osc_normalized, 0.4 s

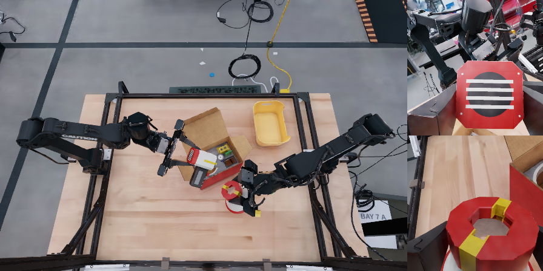R -132 -89 187, -7 73 -68, 96 -12 -24, 67. L -48 40 313, -34 -93 -11, -86 35 -36, 48. Camera -299 -2 1032, 41 2 -91, 0 -100 -2

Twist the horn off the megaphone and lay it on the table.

[-0.241, -0.033, -0.272, 0.342, -0.242, -0.083, 0.36, -0.070, 0.059, -0.107, -0.276, -0.316, 0.071, 0.88]
